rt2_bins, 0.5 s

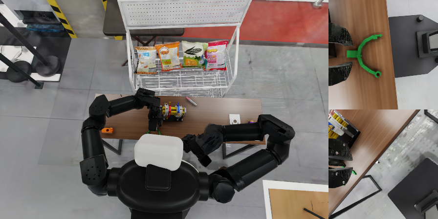R 231 -98 189, 24 24 -94, -72 70 0, 14. L 366 60 35, -17 2 -99, 12 99 0, 34. Camera 4 -26 1327, 35 2 -94, 5 -100 -1

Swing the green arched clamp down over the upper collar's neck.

0 128 128 128 128 128 128 218 128 128 138 124 127 127 255
